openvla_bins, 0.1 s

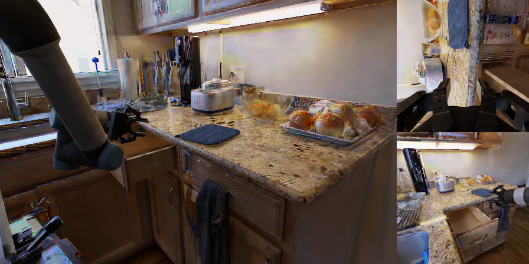R -211 -18 890, 69 10 72, -21 97 7, 41. Camera 316, -4 -95 -31

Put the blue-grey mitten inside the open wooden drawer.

142 130 120 126 125 128 123
